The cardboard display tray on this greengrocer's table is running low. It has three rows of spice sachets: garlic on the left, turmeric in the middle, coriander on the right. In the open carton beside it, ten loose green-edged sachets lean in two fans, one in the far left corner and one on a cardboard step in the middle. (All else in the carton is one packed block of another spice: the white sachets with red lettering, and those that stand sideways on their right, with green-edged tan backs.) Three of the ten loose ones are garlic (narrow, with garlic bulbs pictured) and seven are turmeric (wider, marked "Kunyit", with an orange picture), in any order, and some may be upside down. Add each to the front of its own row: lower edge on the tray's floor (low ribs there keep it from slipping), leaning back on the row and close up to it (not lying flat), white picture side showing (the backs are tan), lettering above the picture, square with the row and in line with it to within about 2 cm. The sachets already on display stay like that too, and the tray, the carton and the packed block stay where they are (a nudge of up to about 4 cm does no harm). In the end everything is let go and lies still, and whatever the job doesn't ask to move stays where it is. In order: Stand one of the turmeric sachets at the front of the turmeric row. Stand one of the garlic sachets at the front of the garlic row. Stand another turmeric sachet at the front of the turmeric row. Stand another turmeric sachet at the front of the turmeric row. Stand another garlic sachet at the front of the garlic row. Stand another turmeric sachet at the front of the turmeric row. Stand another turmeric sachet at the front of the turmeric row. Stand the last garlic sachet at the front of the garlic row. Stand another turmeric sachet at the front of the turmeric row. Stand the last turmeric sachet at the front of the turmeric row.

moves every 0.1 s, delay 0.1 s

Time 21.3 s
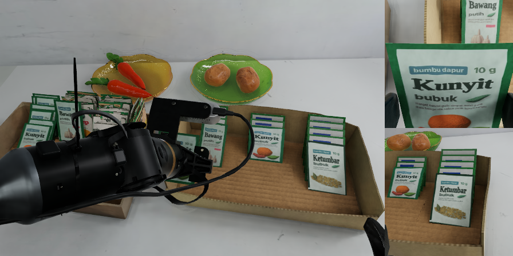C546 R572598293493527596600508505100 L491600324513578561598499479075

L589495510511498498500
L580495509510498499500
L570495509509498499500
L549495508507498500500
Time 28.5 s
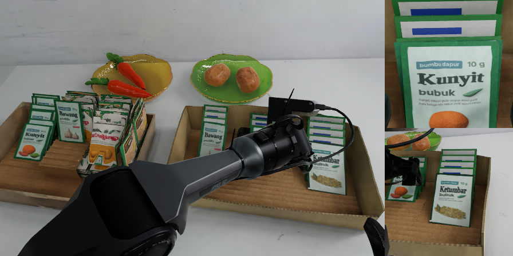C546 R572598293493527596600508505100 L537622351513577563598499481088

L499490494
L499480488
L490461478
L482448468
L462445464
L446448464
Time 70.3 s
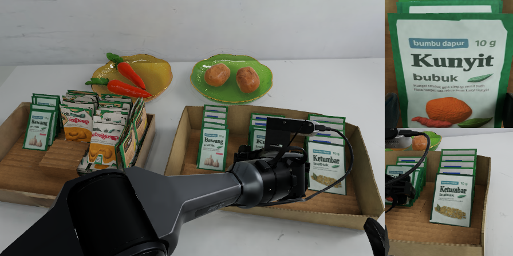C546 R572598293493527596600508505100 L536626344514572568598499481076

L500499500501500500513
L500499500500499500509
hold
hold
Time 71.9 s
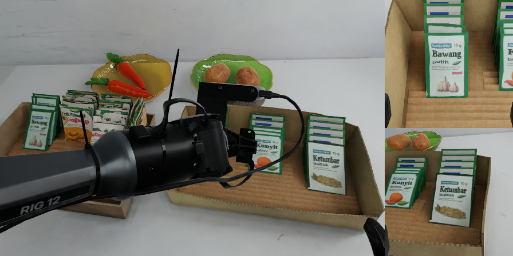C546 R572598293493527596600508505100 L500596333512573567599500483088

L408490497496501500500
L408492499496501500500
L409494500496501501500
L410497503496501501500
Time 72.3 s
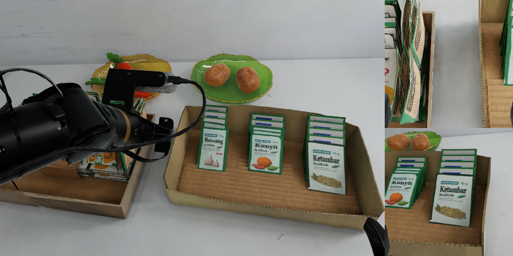C546 R572598293493527596600508505100 L467592334510577564599500485088

L411499505495502500500
L412503509496502500500
L413506511496503500500
L415511514497503499500
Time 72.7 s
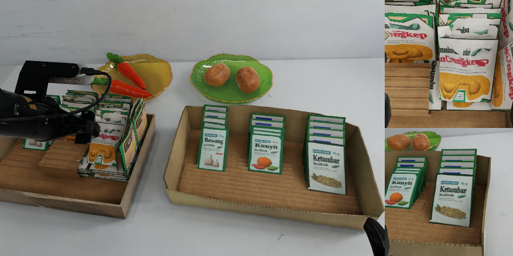C546 R572598293493527596600508505100 L435592337509580559599500486088

L416517517497503499500
L419524522497502499500
L422528526497502499500
L448535535498502498500
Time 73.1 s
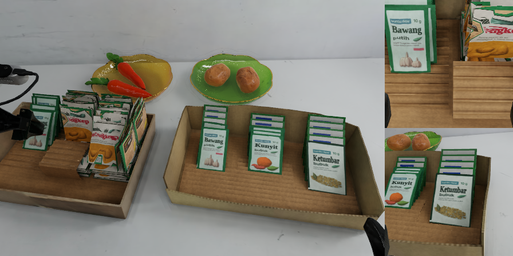C546 R572598293493527596600508505100 L406597343509582557599500485088

L473541541
L496536537
L504527531
L506513519
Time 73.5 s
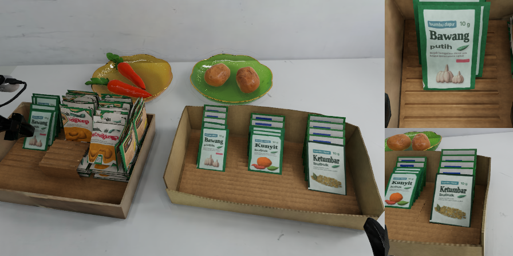C546 R572598293493527596600508505100 L394610354511583554599498484088

L505504511
L504500506
L504499504
L504500504
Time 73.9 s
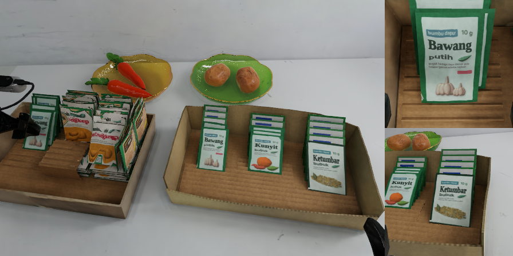C546 R572598293493527596600508505100 L395612357511583555599498484088

L504500503
L504500503
L504500504
L504500504
L504500503
L504501503
L505501503
L504501503
L504501503
L505501503
L505501503
L504501503
L504501503
L505501503
L504501503
L505501503
L505501503
L504501503
L504501503
L504501503
L504511507500499500495
L503521512500499501495
L503532516
L503539518
L503532515
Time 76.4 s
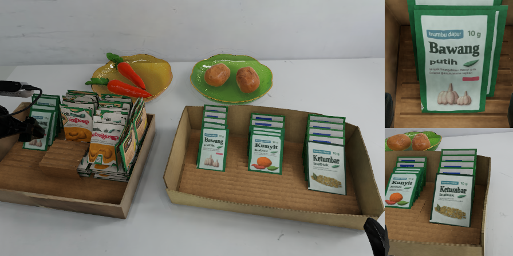C546 R572598293493527596600508505100 L395619360509583554599499484084

L503524512
L503511509
L502504506
L501503504
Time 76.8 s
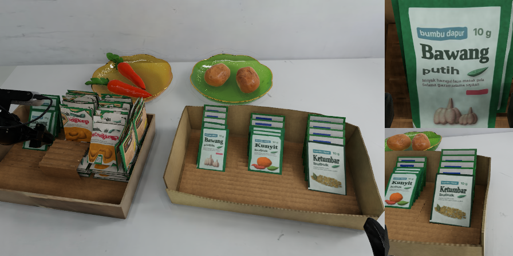C546 R572598293493527596600508505100 L395626363510583554599499483084

L501503502
L501502502
L501502502
L501503502
L501503502
L501503502
L501502502
L501503502
L501502502
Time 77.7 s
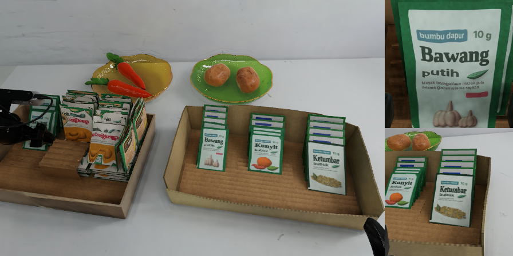C546 R572598293493527596600508505100 L395626363510583555599499484084

L500502502
L500502501
L500502501
L501502501
L501502501
L500502501
L500502501
L500502501
L501502501
L501502501
L500502501
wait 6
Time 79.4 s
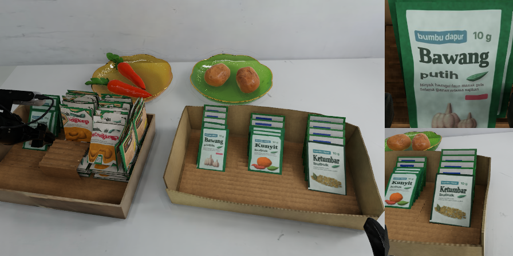C546 R572598293493527596600508505100 L396627364510583555599499484084

hold
hold
L501500500500500501477
L500500500500500501477
L501499500500500501488
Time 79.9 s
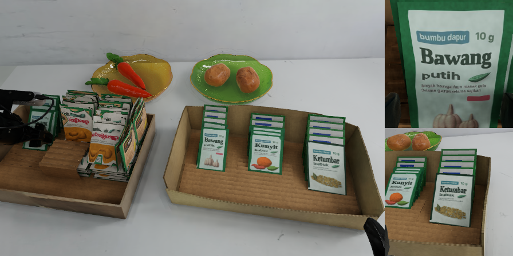C546 R572598293493527596600508505100 L395627364509583555599499485069

L502500499
L502500498500501500495
L502500498500501500495
L503500498499501500506
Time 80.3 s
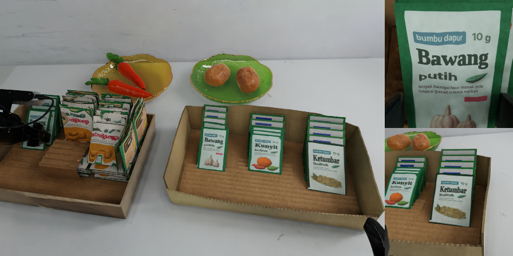C546 R572598293493527596600508505100 L395627364508583556599500485065

L503500498
L503500498
L503500498
L503500498
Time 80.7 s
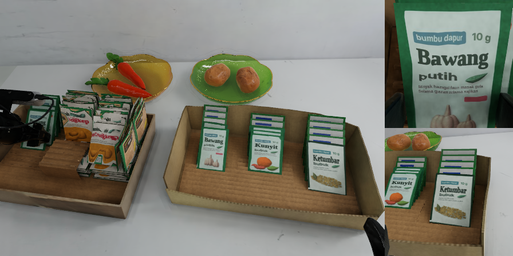C546 R572598293493527596600508505100 L395627364508583556599500485065

L503500498
L503500498
L503500498
L503500498
L503500498
L503500499
L503500499
L503500499
L503500499
L503500499
L503500499
L503500499
L502500499
hold
L501488497
L500476495
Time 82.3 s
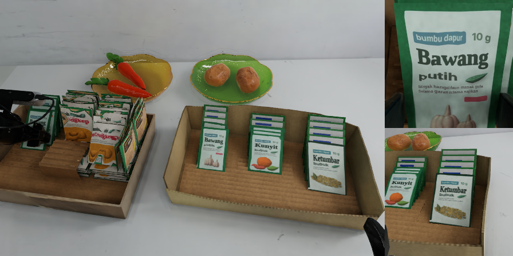C546 R572598293493527596600508505100 L395627364508583555599501485065

L499457482
L495441472
L509433461502499499500
L522435453
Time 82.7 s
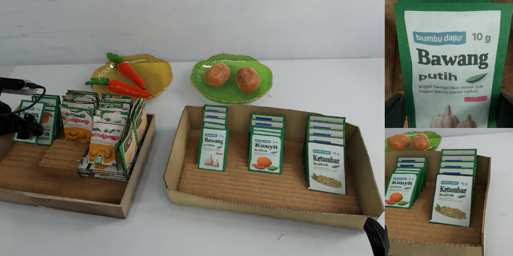C546 R572598293493527596600508505100 L396613359509583555598501483065

L548447454502499498500
L566458459503499498500
L579468465503500498500
L582472468504499498500
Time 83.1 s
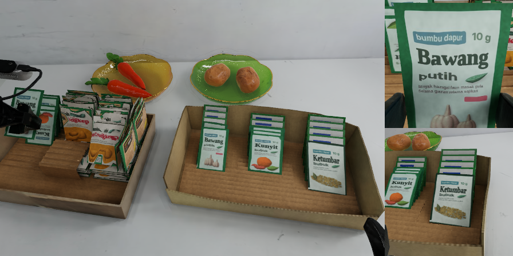C546 R572598293493527596600508505100 L413595344510582557598500482065

L582478475505498498500
L583484480506497498500
L586492487507497497500
L587498491508497497500
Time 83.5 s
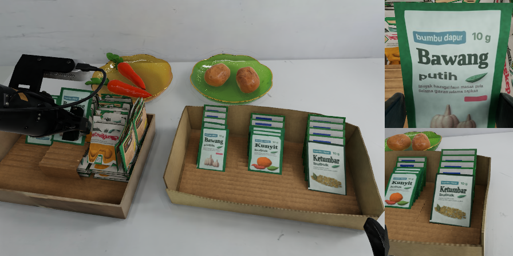C546 R572598293493527596600508505100 L443589335512580558598500480065

L587507498509497497500
L587515503508497496500
L588525509507498496500
L589527512508499495500
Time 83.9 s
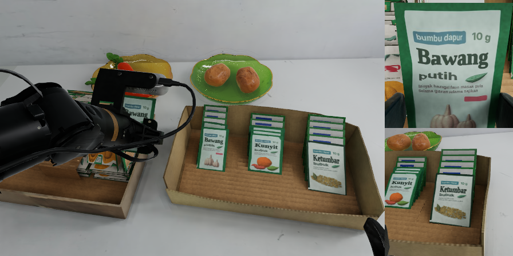C546 R572598293493527596600508505100 L471593332510576564598502482065

L583531516508500495500
L576536519507500495500
L554542523505500496500
L536547527503500496500
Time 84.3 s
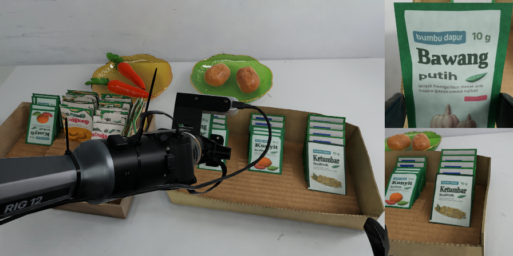C546 R572598293493527596600508505100 L497605336512571569598501482065

L520545525502501497500
L511541523
L505530518
L502520514
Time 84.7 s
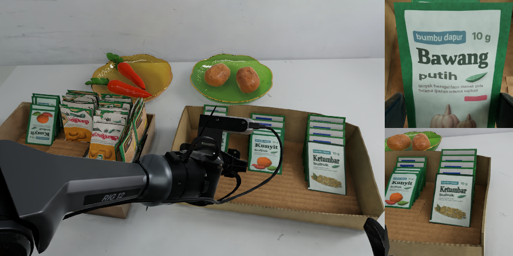C546 R572598293493527596600508505100 L505621342514570570598500481065

L500509510
L500503507
L499500506
L499500506
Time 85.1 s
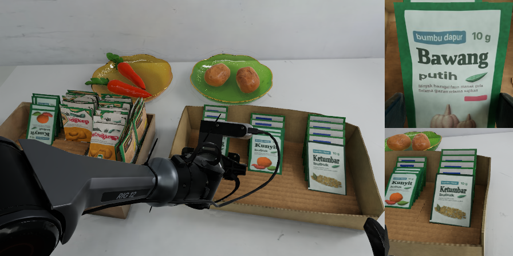C546 R572598293493527596600508505100 L505625344515569571598499480065

L499500505
L499500505
L498500505
L499500505
L498500505
L498500505
L499500505
L499500505
L498500505
L498500505
L498500505
L498500505
L498500505
L499500504
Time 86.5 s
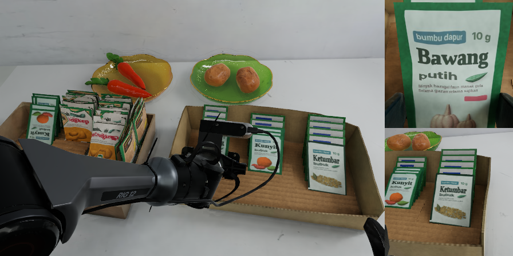C546 R572598293493527596600508505100 L505625344515569571598499481065

L500500503
hold
hold
hold
L500500501500499500514
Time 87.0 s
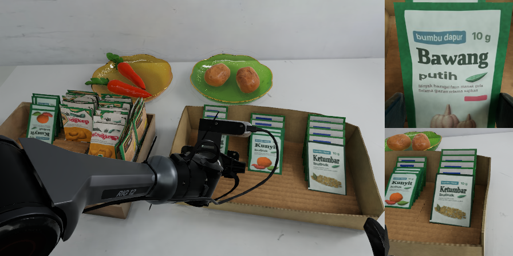C546 R572598293493527596600508505100 L505625345515569571598498481065

L500500501500500500514
L500500500500500500509
hold
hold
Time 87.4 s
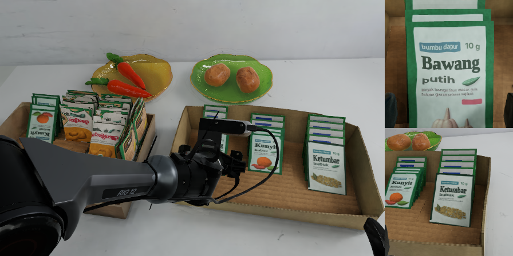C546 R572598293493527596600508505100 L505625345515569571598498481078

hold
L499491494
L499481489
L498462478
L497447468
L480441464499499501500
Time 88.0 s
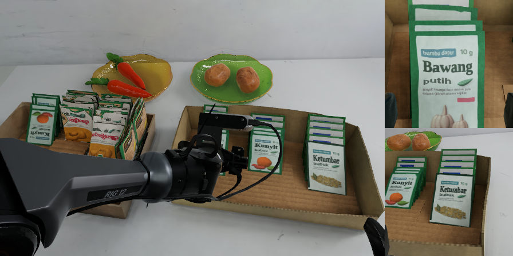C546 R572598293493527596600508505100 L506617342516568571598497481078

L463441465497499502500
L437456476495498503500
L420470486494498504500
L408481494493498504500
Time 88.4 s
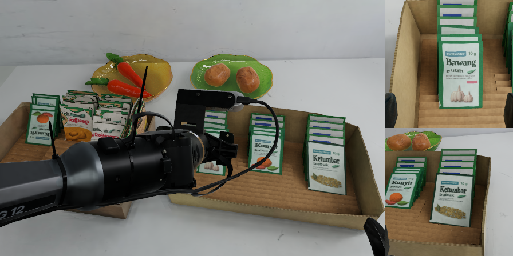C546 R572598293493527596600508505100 L494598334516570570598496481078

L407486497493499504500
L411488499494501502500
L414491501495502501500
L416495504495502500500
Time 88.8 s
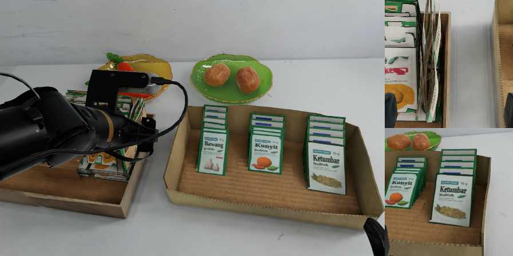C546 R572598293493527596600508505100 L462592334509576565599500486078

L416498507496502500500
L417503511497503500500
L418506514497503500500
L421512520497503500500
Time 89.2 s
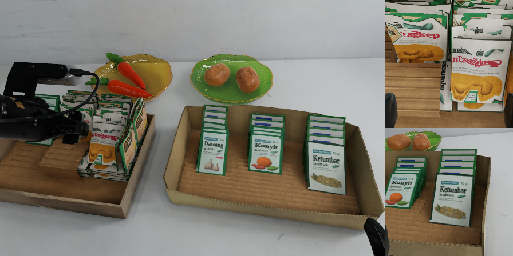C546 R572598293493527596600508505100 L431592337509579561599499486078

L422517524497503499500
L427523530498502499500
L431527534498502499500
L456533540
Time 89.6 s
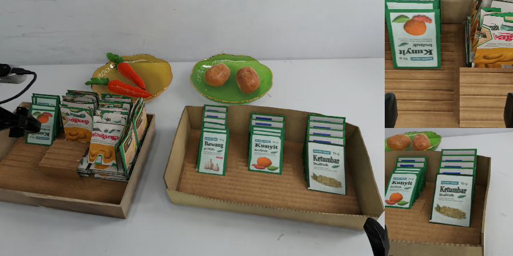C546 R572598293493527596600508505100 L404598346510581558599499485078

L479538543
L498532536
L505522529
L506509518
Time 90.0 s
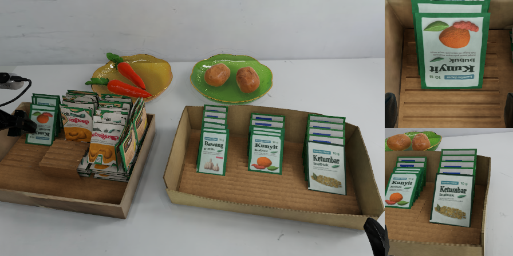C546 R572598293493527596600508505100 L395611358511583555599497484078

L505501511
L504498506
L504498505
L504498504
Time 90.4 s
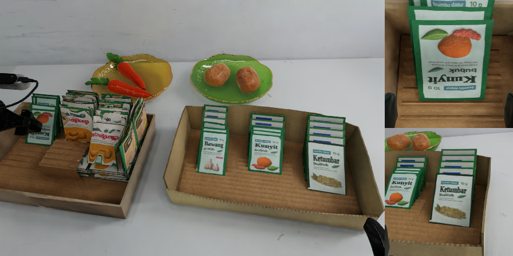C546 R572598293493527596600508505100 L396613360511582556599498484078

L504498504
L504498504
L504498504
L504498504
L503499503
L502499502
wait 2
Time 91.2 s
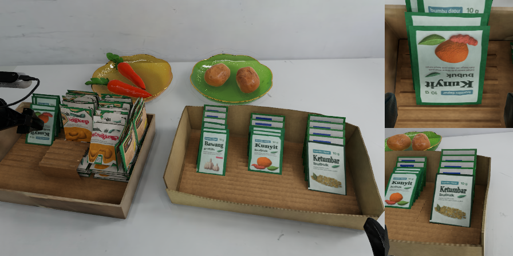C546 R572598293493527596600508505100 L396612361511582557599497484078

hold
L500510505500500501510
L501520509500500501510
L501531512500499501505
L501536514500499502500
L500531511
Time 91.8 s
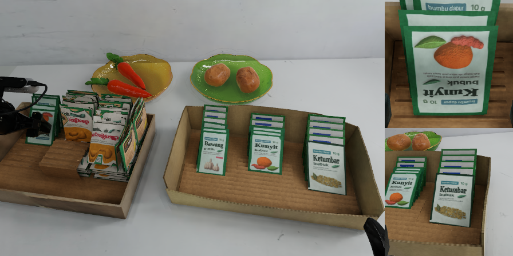C546 R572598293493527596600508505100 L397619364510582557599498485088

L500524507
L500513503
L500505500
hold
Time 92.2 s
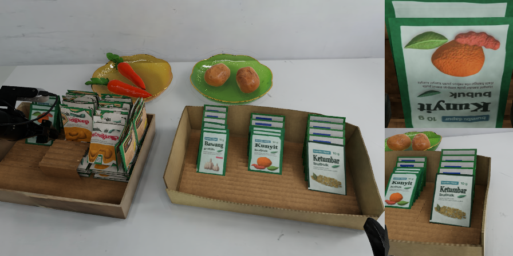C546 R572598293493527596600508505100 L397626367509582557599500485088

hold
hold
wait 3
L500501499500500499483
L501501499500500499483
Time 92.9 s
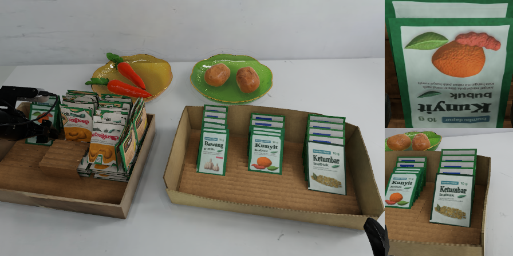C546 R572598293493527596600508505100 L397626367509582557599500485084

L500501499499500500490
L500502498499500500495
L500502498499500500495
L500501499499500500495
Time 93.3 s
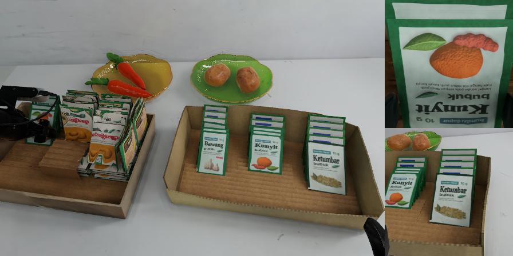C546 R572598293493527596600508505100 L397626367509581557599499485076

L500502499499500500505
L500501499
hold
hold
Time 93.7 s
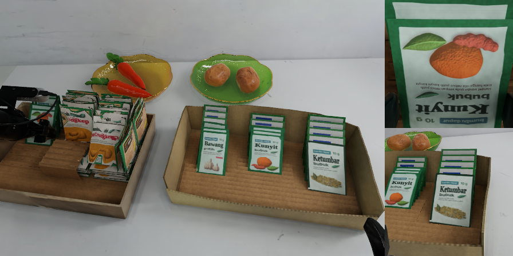C546 R572598293493527596600508505100 L397626367509581557599499485076

hold
hold
hold
hold
hold
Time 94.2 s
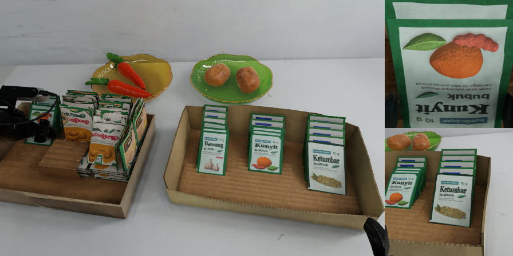C546 R572598293493527596600508505100 L397626367509582557599499486076

hold
hold
L500489497
L500478494
L498458482
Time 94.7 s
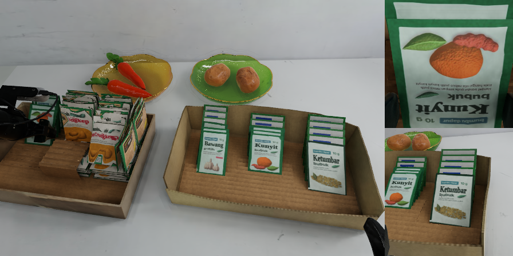C546 R572598293493527596600508505100 L397625366509582556599500486076

L497441471
L509432460503508506500
L524434452504516511500
L549447451505528519500
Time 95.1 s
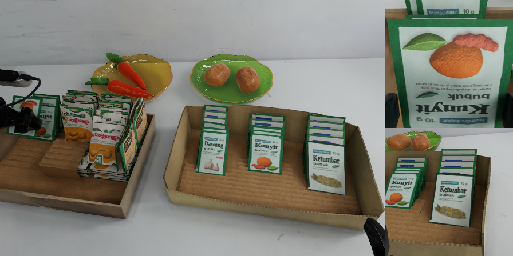C546 R572598293493527596600508505100 L398607358509581557598503481076

L567457454506537525500
L581467459507544531500
L584472461508547534500
L583480468510548537500
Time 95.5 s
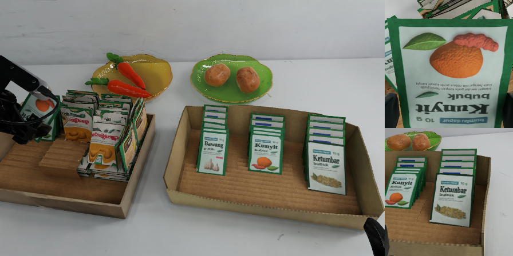C546 R572598293493527596600508505100 L419592343511580559577530444076

L579485476512549539500
L578491485513549540500
L577495489514548540500
L581500492515547540500
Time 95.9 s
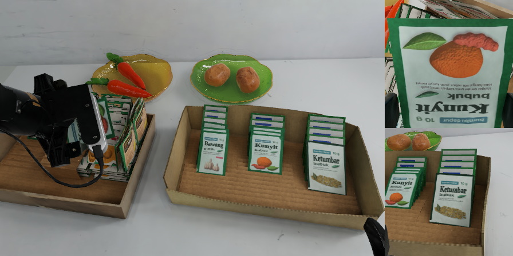C546 R572598293493527596600508505100 L447589334512579560516558420076

L585504493515546540500
L590512496513543538500
L592516498513541537500
L592517498512538536500
